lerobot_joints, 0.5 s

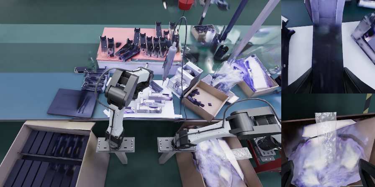R joints -94 125 89 -48 -1 -8, -24 -604 9, 1 -12 -99, -100 -8 0, 98. L joints -28 111 71 -64 -35 -113, 302 120 60, 10 60 -79, 99 -16 1, 44. Camera -197 44 843, 54 -2 -84, -1 -100 1
{"right_j1.pos": -93.8, "right_j2.pos": 124.9, "right_j3.pos": 89.4, "right_j4.pos": -47.6, "right_j5.pos": -1.0, "right_j6.pos": -8.1, "right_grip.pos": 99, "left_j1.pos": -28.1, "left_j2.pos": 110.6, "left_j3.pos": 71.3, "left_j4.pos": -64.3, "left_j5.pos": -35.3, "left_j6.pos": -113.3, "left_grip.pos": 45}

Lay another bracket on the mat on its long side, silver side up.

{"right_j1.pos": -93.8, "right_j2.pos": 124.9, "right_j3.pos": 89.4, "right_j4.pos": -47.6, "right_j5.pos": -1.0, "right_j6.pos": -8.1, "right_grip.pos": 100, "left_j1.pos": -28.7, "left_j2.pos": 113.1, "left_j3.pos": 68.5, "left_j4.pos": -60.0, "left_j5.pos": -37.5, "left_j6.pos": -114.0, "left_grip.pos": 31}
